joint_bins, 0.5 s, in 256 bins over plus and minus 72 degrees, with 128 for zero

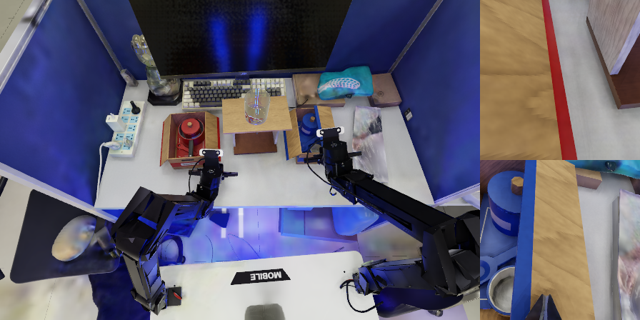R joints 16 88 44 6 26 -1, 412 -272 110, 78 -24 -57, -8 -95 29, 0. L joints -30 113 43 40 -20 -10, 430 122 28, 86 -12 -50, -13 -99 0, 0. Camera 36 48 833, 44 -2 -90, -7 -100 -2

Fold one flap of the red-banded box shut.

128 130 126 131 128 128 0 125 107 139 95 125 127 0
